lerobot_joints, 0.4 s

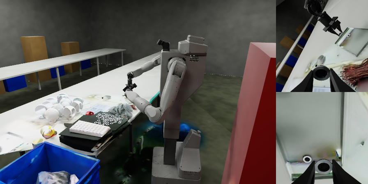R joints -63 -73 88 94 11 1 66, 516 -455 123, 1 1 -100, 91 41 1, 25. L joints 21 38 -47 -112 -6 -11 27, 474 -84 278, 22 -97 -12, -66 -6 -75, 24. Torso joints -228. Base. Head -8 60. Camera 149 1705 911, 11 -93 -34, -99 -12 0
{"right_j1.pos": -63.2, "right_j2.pos": -73.4, "right_j3.pos": 88.3, "right_j4.pos": 94.1, "right_j5.pos": 11.0, "right_j6.pos": 1.5, "right_j7.pos": 65.6, "right_grip.pos": 28, "left_j1.pos": 20.9, "left_j2.pos": 38.0, "left_j3.pos": -47.3, "left_j4.pos": -111.9, "left_j5.pos": -5.7, "left_j6.pos": -11.3, "left_j7.pos": 27.3, "left_grip.pos": 27, "t1.pos": -228.0, "forward.pos": 0.0, "left.pos": 0.0, "turn_left.pos": 0.0, "pan.pos": -8.1, "tilt.pos": 59.7}

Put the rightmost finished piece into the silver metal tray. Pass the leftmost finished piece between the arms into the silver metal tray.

{"right_j1.pos": -59.4, "right_j2.pos": -74.0, "right_j3.pos": 90.4, "right_j4.pos": 88.7, "right_j5.pos": 11.9, "right_j6.pos": 5.5, "right_j7.pos": 59.4, "right_grip.pos": 21, "left_j1.pos": 21.0, "left_j2.pos": 30.7, "left_j3.pos": -49.0, "left_j4.pos": -107.6, "left_j5.pos": -9.6, "left_j6.pos": -13.9, "left_j7.pos": 24.9, "left_grip.pos": 21, "t1.pos": -228.0, "forward.pos": 0.0, "left.pos": 0.0, "turn_left.pos": -0.2, "pan.pos": -8.1, "tilt.pos": 59.7}
